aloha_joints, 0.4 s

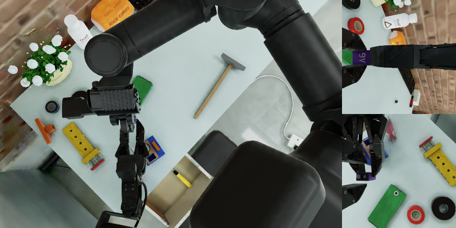R joints -101 -16 104 -87 -159 64 -57, 371 18 223, -2 4 -100, 73 -68 -4, 37. L joints 6 54 -42 -133 32 13 13, 359 26 173, 69 -65 -31, -69 -73 0, 26. Camera 199 22 998, 11 -12 -99, -73 -69 0
[0.104, 0.947, -0.725, -2.313, 0.566, 0.226, 0.230, 0.24, -1.759, -0.284, 1.807, -1.511, -2.777, 1.114, -0.990, 0.35]

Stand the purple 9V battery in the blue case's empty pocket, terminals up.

[0.104, 0.946, -0.725, -2.313, 0.566, 0.226, 0.230, 0.00, -1.725, -0.289, 1.807, -1.517, -2.734, 1.099, -0.977, 0.34]
